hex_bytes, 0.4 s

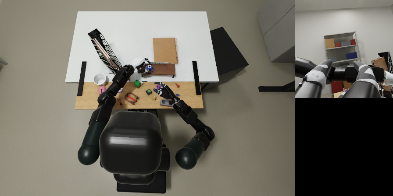R 52 814 354, -89 -42 20, 14 16 98, 36, tips 9 43 211, 14 93 203, -3 55 138, -25 64 135, -47 75 136. L 27 995 596, 87 49 2, 2 -8 100, 42, tips 6 44 187, 16 137 186, 25 88 133, 47 96 126, 69 107 120. Camera 1120, 1 95 32, 100 -1 0

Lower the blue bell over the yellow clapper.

80080080080080080087F8008008008008008008008008008008008008008008008297F582B8008008007E8800800800800800800800800800800800800800800800
